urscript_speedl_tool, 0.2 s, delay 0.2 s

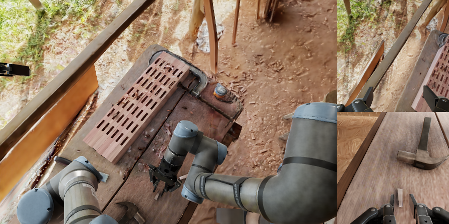R -21 975 49, -32 71 -63, -89 -1 45, 31. L -443 591 362, 4 89 45, 100 -2 -5, 88. Camera 1004, 2 93 37, 100 -2 0

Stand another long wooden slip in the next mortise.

speedl(in_tool([0.000, 0.000, 0.000, 0.00, 0.00, 0.00]), a=5) # right
rq_move(165) # right
speedl(in_tool([0.000, 0.000, 0.000, 0.00, 0.00, 0.00]), a=5) # left
rq_move(0) # left
